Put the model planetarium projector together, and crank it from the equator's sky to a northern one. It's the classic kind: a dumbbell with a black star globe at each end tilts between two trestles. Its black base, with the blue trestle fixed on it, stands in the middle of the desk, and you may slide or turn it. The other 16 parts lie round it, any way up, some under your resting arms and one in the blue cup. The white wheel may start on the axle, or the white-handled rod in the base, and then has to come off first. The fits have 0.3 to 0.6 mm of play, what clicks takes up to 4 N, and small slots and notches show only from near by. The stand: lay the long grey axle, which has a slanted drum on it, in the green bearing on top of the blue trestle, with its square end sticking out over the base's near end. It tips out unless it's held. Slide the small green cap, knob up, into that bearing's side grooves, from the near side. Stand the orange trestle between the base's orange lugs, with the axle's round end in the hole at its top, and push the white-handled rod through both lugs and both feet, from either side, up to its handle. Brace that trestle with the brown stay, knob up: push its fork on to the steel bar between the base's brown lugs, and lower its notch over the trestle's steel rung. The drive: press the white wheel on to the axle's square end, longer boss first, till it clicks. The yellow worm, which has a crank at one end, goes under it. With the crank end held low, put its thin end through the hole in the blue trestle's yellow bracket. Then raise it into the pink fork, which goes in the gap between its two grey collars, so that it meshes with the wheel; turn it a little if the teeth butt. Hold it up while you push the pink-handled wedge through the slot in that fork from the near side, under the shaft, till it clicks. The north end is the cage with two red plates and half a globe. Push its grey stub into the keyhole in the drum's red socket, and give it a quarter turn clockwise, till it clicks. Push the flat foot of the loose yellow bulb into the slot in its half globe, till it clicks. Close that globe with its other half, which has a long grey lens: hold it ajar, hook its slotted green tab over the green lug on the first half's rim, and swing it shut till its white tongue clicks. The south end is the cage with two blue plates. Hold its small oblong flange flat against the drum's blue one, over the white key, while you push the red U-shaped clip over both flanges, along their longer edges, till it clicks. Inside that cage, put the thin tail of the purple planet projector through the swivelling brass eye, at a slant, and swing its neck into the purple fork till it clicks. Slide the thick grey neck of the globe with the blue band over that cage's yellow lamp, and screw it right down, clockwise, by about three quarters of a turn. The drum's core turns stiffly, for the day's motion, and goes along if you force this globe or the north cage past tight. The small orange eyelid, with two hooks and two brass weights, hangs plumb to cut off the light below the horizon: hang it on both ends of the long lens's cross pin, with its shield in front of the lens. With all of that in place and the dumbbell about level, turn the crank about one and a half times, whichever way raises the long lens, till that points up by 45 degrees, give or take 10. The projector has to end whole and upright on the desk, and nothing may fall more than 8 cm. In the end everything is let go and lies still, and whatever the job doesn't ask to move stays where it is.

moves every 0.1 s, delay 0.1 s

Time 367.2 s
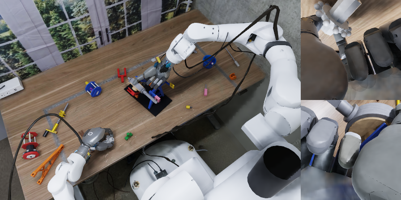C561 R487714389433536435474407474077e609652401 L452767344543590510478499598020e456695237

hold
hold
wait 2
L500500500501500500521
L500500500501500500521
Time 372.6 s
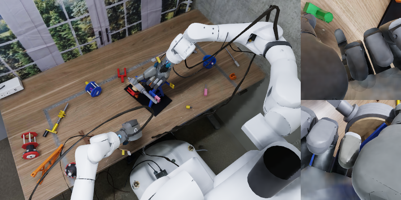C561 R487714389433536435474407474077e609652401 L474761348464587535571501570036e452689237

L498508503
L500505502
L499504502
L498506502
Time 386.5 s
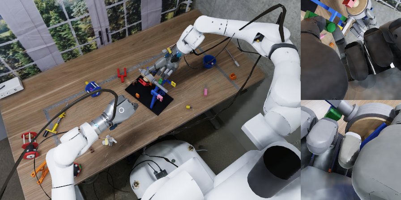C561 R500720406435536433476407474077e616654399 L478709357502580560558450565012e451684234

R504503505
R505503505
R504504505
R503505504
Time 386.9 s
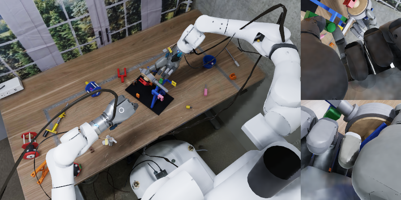C561 R500720407435535433476406474077e616653399 L478709357502580560558450565012e451684234

R503506504
R503507503
R500500500500500500490
hold
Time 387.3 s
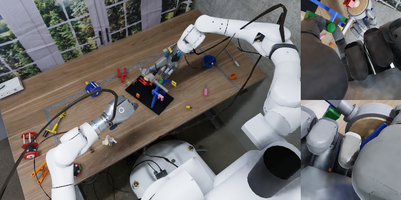C561 R500720407435535433476406474077e616654399 L478709357502580560558450565012e451684234

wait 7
R501501501
R502501501
R502501502
R503500502500499500490
R504500502
R503501502500499499490
R503501503
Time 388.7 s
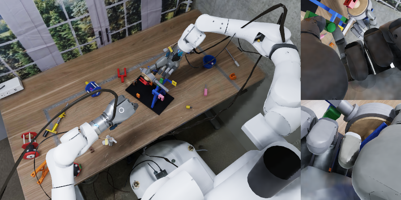C561 R501719408435535432477406474077e616653399 L478709357502580560558450565012e451684234

R503501503
R503502503500499500490
R504502503
R504502502501499499490e500492501
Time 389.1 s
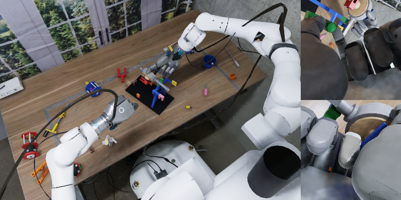C561 R501719408436535431477406474077e616653399 L478709357502580560558450565012e451684234

R504502501e499492501
R504502501
R503502500499499499490
R503502500
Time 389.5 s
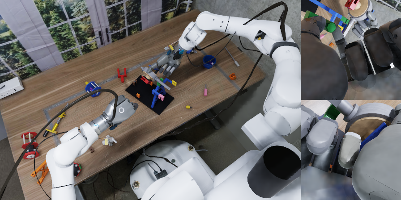C561 R502719409437536431476407473077e616651399 L478709357502580560558450565012e451684234

R502502500
R501501499500498500490
R501500498
R500499497
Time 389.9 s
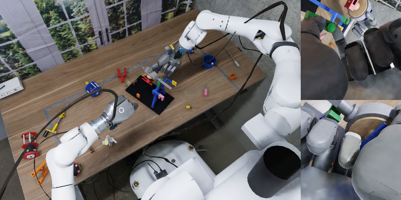C561 R504720410438537430475407472077e616651400 L478709357502580560558450565012e451684234

R500498498e499492500
R500500498e499492500
R499501498
R498502496
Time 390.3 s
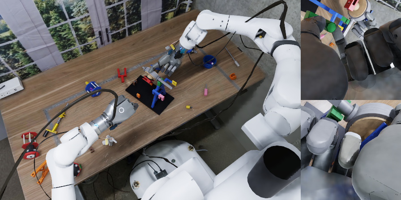C561 R504721411439537430475407472077e616649400 L478709357502580560558450565012e451684234

R498502496
R498502496
R499502496
R499502497
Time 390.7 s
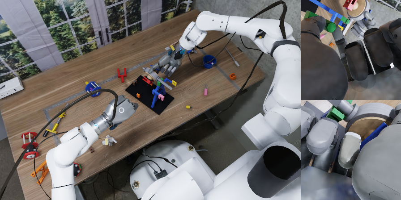C561 R504722411439537430476407472077e616649400 L478709357502580560558450565012e451684234

R499502497
R499502497
R499503497
R499503496
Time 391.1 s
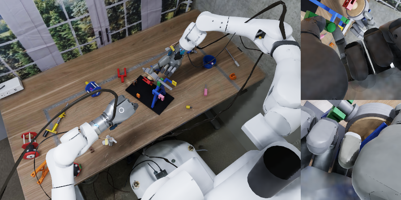C561 R504722411439537430476407472077e616649400 L478709357502580560558450565012e451684234

R499502496e499496500
R499502496e499495500
R500501496
R500501496
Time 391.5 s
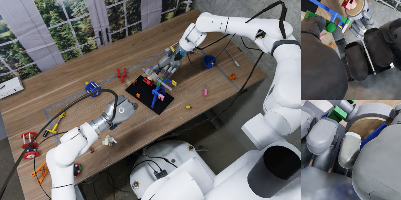C561 R504723411439537430476407472077e616649400 L478709357502580560558450565012e451684234

R500502496
R500502496
R500503496
R499502496
R500502496
R500502496
R500502496
R500502496
R500502496
R500502496
R500502497
R500502497499498500490
R501501497
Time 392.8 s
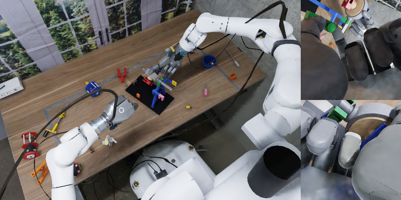C561 R504723410439536430477407472077e616649400 L478709357502580560558450565012e451684234

R502501498499499499490
R502501498
R502501498
R502501498
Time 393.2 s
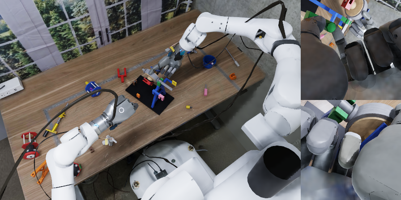C561 R504723410439536429477407473077e616649400 L478709357502580560558450565012e451684234

R501502498
R501503498
R502503499
R502503499
R501503498
R501503498
R502503499
R502503499
R501503499
R501503499
R502503499
R502503499 L509499509498499503491
R501503499 L518499517496499506491
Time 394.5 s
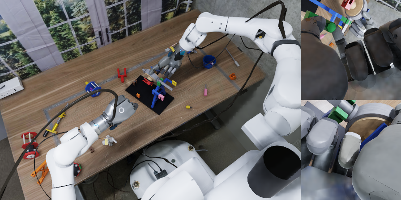C561 R504723410439536429477407473077e616649400 L478709358501580559557451566012e450684235

R501503499 L526497522495500508491
R502503499 L528498525495500509491
R502503499 L529497526495501509491
R501503499 L520497516497502505491e491504528
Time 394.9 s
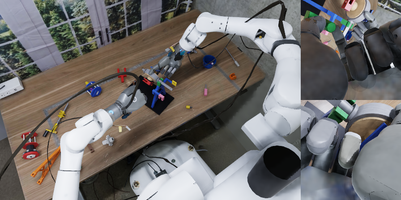C561 R504723410439536429477407473077e616649400 L488709368489585552561465571012e444680245

R501503499 L521495517497501505491e493508532
R502503499 L524497523495499507491
R502503499 L532494527495501508491
R502503499 L522494517498502505491
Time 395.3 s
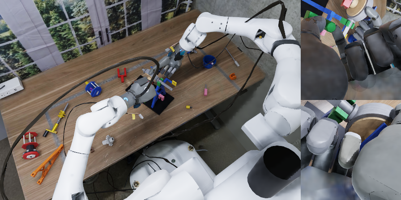C561 R504723410439536429477407473077e616649400 L495709374482587546563474573012e442682257

R502503499 L521494517498501505491
R501503499 L523497522495499507491
R501503499 L532495526495501507491
R502503499 L521496517497501504491
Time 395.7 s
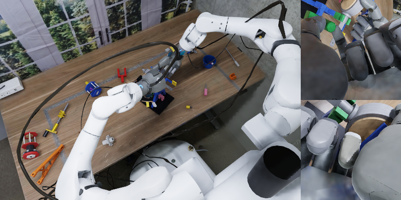C561 R504723410439536429477407473077e616649400 L505708383472587540565486575012e443684277

R502503499 L520496517497501505491
R501503499 L521498522495499507491
R501503499 L528496523495500506491
R502503499 L520497516496500505491
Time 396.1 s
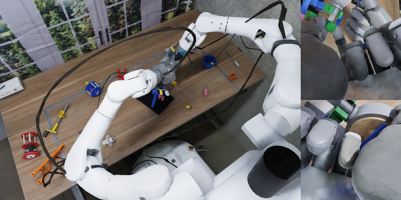C561 R504723410439536429477407473077e616649400 L513707391465587535565496576012e447683294

R502503499 L515500514497500504491
R501503499 L512501513497500504491
R501503499 L511502512497500503491
R502503499 L509501510498500503491
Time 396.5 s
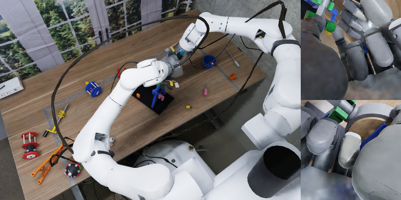C561 R504723410439536429477407473077e616649400 L518707395461586532565502576012e451680304

R502503499 L506501507
R501503499 L503503504e498491504
R501503499 L499505503e496491500
R502503499 L497507503
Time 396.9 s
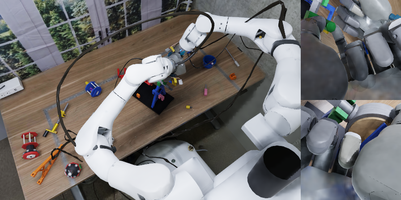C561 R504723410439536429477407473077e616649400 L520708397459586531565504576012e452678308

R502503499 L499507503
R501503499 L499508503
R501503499 L500506501
R502503499 L500503500
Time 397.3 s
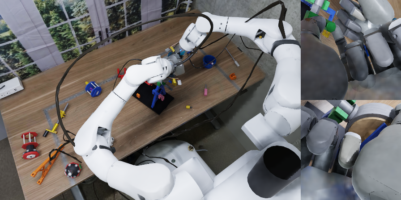C561 R504723410439536429477407473077e616649400 L519711398459586530564504576012e452678308

R502503499
R502503499
R502503499
R502503499
R502503499
R502503499
R502503499
R502503499 L499506501
R502503499 L498511501
R502503499 L498511500
